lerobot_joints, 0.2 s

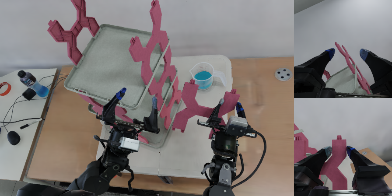R joints -11 9 10 102 28 2 4, 357 -231 276, 99 -12 6, -9 -95 -31, 41. L joints -5 -17 41 118 36 23 -3, 282 -15 460, 66 -41 62, 1 -83 -56, 72. Camera -3 -203 993, 44 27 -86, 14 -96 -23
{"right_j1.pos": -11.0, "right_j2.pos": 8.5, "right_j3.pos": 9.8, "right_j4.pos": 101.8, "right_j5.pos": 27.7, "right_j6.pos": 2.0, "right_j7.pos": 3.9, "right_grip.pos": 44, "left_j1.pos": -5.5, "left_j2.pos": -16.6, "left_j3.pos": 40.8, "left_j4.pos": 118.5, "left_j5.pos": 36.4, "left_j6.pos": 23.4, "left_j7.pos": -2.5, "left_grip.pos": 77}

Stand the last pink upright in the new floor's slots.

{"right_j1.pos": -12.3, "right_j2.pos": 5.8, "right_j3.pos": 8.0, "right_j4.pos": 106.1, "right_j5.pos": 28.5, "right_j6.pos": -0.5, "right_j7.pos": 11.9, "right_grip.pos": 0, "left_j1.pos": -5.5, "left_j2.pos": -16.6, "left_j3.pos": 40.8, "left_j4.pos": 118.5, "left_j5.pos": 36.4, "left_j6.pos": 23.4, "left_j7.pos": -2.5, "left_grip.pos": 78}
